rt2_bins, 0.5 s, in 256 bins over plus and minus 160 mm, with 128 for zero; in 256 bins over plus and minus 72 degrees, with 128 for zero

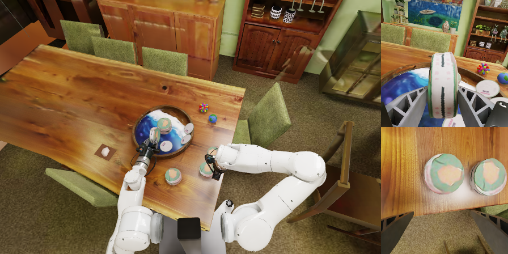R 344 -145 129, 19 5 -98, 91 -39 15, 81. L 543 239 144, 97 -20 -16, -18 -97 17, 34. Camera -117 -8 1259, 56 1 -83, -1 -100 -2

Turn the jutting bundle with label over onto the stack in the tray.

0 128 128 128 128 128 128 0 193 105 131 59 152 140 255
